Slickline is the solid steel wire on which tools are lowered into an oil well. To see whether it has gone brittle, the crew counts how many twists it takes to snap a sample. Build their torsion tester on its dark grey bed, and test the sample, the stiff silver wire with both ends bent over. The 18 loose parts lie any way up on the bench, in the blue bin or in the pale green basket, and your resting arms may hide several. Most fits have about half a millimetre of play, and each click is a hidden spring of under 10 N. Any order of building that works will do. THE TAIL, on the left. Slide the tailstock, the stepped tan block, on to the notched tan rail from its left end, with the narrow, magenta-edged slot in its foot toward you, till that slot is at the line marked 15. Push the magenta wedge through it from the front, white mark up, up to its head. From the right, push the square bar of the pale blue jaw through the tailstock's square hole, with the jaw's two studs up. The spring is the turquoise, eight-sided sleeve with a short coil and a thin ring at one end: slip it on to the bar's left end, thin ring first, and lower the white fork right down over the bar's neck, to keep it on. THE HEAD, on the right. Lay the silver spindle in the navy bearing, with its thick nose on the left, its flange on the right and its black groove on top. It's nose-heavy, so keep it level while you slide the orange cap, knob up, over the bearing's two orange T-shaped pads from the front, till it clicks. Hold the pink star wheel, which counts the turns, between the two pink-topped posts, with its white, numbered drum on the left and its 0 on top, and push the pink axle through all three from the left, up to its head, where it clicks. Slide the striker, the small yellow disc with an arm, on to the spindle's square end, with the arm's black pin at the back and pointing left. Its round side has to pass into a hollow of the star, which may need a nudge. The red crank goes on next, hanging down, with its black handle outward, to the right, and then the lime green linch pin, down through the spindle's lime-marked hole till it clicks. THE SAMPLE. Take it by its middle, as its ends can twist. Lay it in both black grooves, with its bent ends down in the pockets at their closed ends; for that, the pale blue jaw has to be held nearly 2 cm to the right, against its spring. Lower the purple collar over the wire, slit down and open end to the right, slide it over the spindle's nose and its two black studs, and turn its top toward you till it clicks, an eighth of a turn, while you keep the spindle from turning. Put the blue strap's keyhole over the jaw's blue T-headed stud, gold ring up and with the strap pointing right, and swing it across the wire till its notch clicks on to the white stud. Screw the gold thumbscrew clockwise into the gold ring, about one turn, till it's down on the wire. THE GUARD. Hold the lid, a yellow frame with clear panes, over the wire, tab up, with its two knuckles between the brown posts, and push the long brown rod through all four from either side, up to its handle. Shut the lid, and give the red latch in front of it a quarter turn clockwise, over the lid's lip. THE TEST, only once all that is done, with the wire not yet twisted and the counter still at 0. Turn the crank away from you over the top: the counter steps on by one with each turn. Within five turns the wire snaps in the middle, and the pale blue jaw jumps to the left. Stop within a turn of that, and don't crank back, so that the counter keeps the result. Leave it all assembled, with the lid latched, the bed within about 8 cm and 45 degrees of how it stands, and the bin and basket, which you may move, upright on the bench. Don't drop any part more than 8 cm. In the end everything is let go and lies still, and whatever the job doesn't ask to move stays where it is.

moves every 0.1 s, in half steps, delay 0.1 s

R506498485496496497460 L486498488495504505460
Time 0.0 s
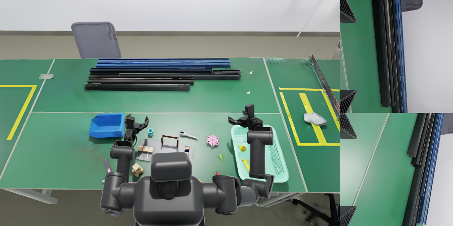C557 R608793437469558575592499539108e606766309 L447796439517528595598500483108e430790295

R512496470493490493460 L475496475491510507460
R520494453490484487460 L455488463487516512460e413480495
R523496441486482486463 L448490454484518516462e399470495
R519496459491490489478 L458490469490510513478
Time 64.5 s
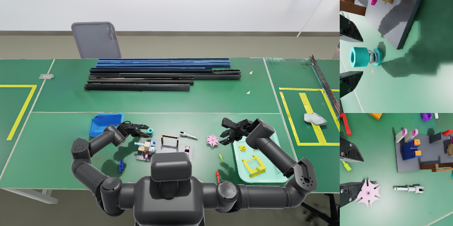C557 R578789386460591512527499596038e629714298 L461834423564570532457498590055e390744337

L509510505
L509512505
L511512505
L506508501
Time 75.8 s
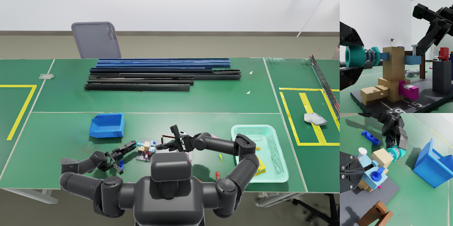C557 R476821387420559514553557563003e596746343 L441820394581501559499600499037e378747316

L510498499
L510498499
L512500498
L512498498
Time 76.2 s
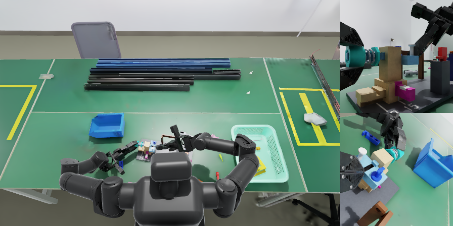C557 R476821387420559514553557563003e596746343 L444820394581501559499600499037e378747316

L512498498
L512498498
L510498499
L508498499
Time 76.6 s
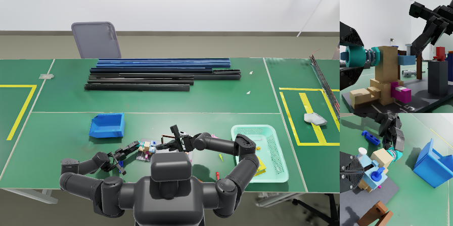C557 R476821387420559514553557563003e596746343 L446820393581501559499600499037e378747315

L506498501
L506500501
L506498499
L504498499
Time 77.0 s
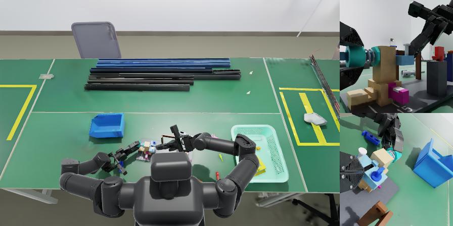C557 R476821387420559514553557563003e596746343 L448820393581501559499600499037e378747315

hold
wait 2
R500500500500500500507 L500500500500500500520
R500500500500500500507 L500500500500500500520
R500500500500500500506 L500500500500500500518
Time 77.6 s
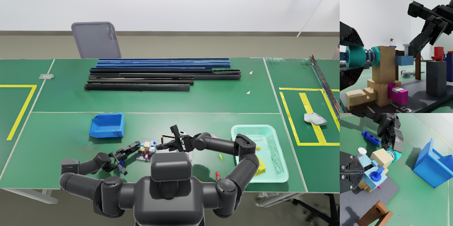C557 R476821387420559514553557563006e596746343 L448820393581501559499600499043e378747315

L500500500500502500508
hold
hold
hold
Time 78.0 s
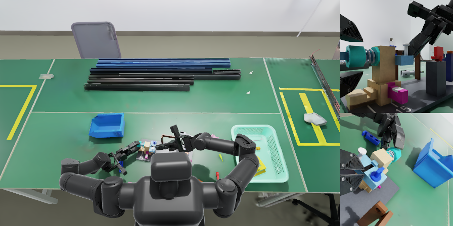C557 R476821387420559514553557563009e597746343 L448820393581501559499600499055e378747315

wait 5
R516488498 L484500488
R533476494 L469500476
R560462494502498498500 L456498459495502509500
R576456492503496496500 L457492449490506515500
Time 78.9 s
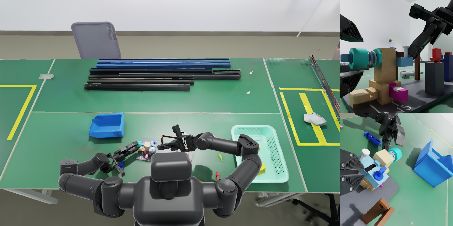C557 R481818386421559513553556564009e601743341 L445819390582502558498600499055e376745313

R601454499509490489500 L484478454487514522481
R619456501514484482500 L512468464483520528481
R630456509517482478500 L527460472484524530485
R630458508517482478500 L527458476486524530494
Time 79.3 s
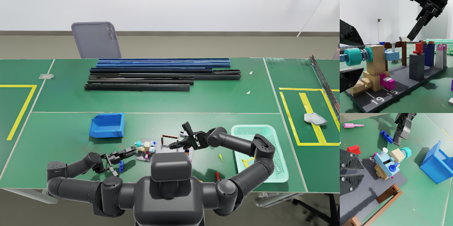C557 R502810384426566510552547572009e612732334 L443817380585524546479597488040e371734307

R630458508517482478500 L529464478486522530500
R630460506515482478500e541440444 L531470478486522532500
R632458507517482478500e537446439 L533476476486524532500
R638458506517482476500 L533480476484524532500
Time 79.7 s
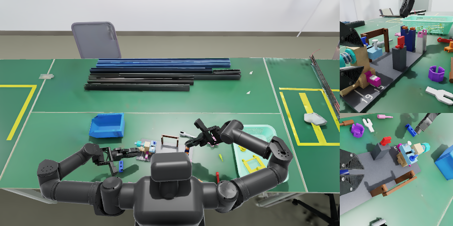C557 R528803385436577508546530583009e621721323 L448813374583549527454587482037e368727304

R638458505517482476500 L533488474484524532500
R634458505517480478500 L535490473484526532500
R621464503516482480500 L533492476485524528500
R607468500514486482500 L532490480487522526500
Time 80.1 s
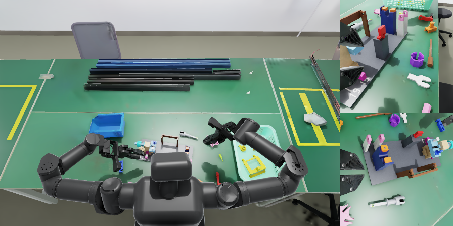C557 R556795386449586509537512592009e627715309 L454812367570571506431570481037e370726309

R585474499510488485500 L526494481487518524500
R570478499509490489500 L526494483489518522500
R550484500507492493500 L522498481490516519500e518496546
R538490501505496493500 L522498483490514517500e518494544
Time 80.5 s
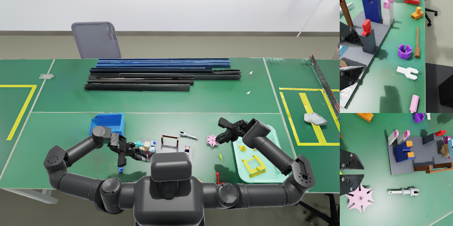C557 R573790386458590511529501596009e629715300 L459812363557582490418555485037e373728319

R522492501 L523506477485520528500
R514494500 L532510470480526535500
R508498499 L543534460475532542500
L543558458474534548500
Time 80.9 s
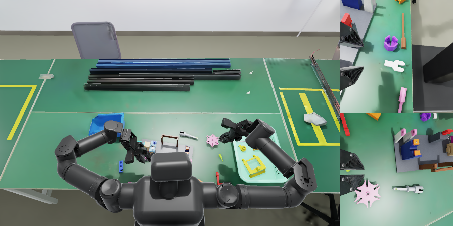C557 R578789386460591512528499596009e629715298 L464814357534590472406534493037e382729333

L539564459477530541500
L530560466480524535500
L519552471485518526500e587520553
L517546476488514520500e571518537
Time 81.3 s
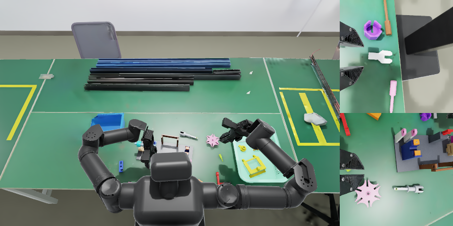C557 R578789386459591512528499596009e629715297 L471826350502589455401507509037e401735351

L506536483494508513500
L504532481495504507500
L498520488
L499508494
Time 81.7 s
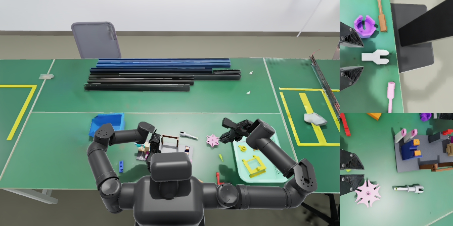C557 R578789386459591512528499596009e629715297 L472832347492587451401500515037e411738355

hold
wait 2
L499510490
L498520484
L495526480
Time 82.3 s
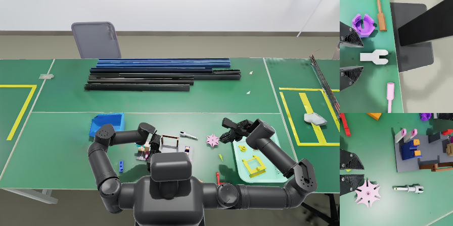C557 R578789386459591512528499596009e629715297 L472834346492587451401500515037e411739355

L496526482
L496522484
L496518488
L499510494
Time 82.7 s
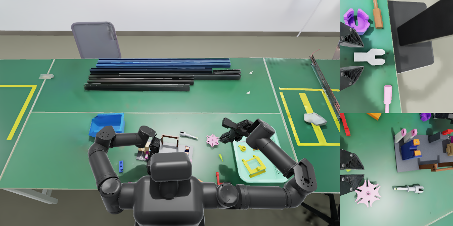C557 R578789386459591512528499596009e629715297 L472839343492587451401500515037e411742354

L499510494
L499512494
L497514492
L499510494
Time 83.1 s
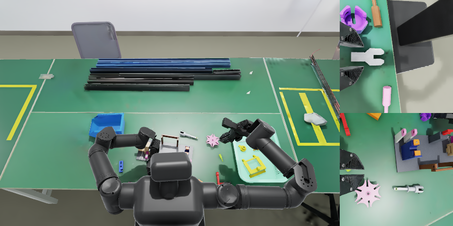C557 R578789386459591512528499596009e629715297 L471841342492587451401500515037e411743354

L500506498
L500506500
L500506500
L500504498500500500463
